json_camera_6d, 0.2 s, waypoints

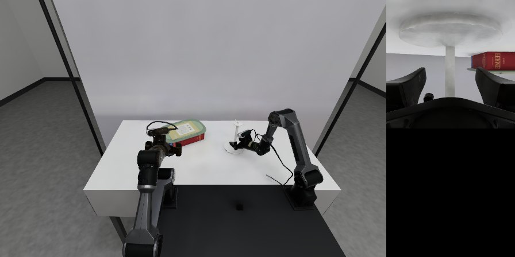R 283 85 1208, -48 -13 87, -85 30 -42, 75. L -119 79 812, 8 -7 99, -100 -5 8, 99. Camera 833, 0 -81 -58
{"right": {"position": [0.283, 0.085, 1.208], "rotation": [0.210, 0.944, 0.253, -0.853, 0.304, -0.424], "gripper": 0.075}, "left": {"position": [-0.119, 0.079, 0.812], "rotation": [-0.048, 0.996, 0.076, -0.996, -0.054, 0.078], "gripper": 0.099}}

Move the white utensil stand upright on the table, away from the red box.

{"right": {"position": [0.282, 0.085, 1.210], "rotation": [0.202, 0.945, 0.256, -0.855, 0.298, -0.424], "gripper": 0.073}, "left": {"position": [-0.119, 0.079, 0.812], "rotation": [-0.047, 0.996, 0.076, -0.996, -0.053, 0.078], "gripper": 0.099}}
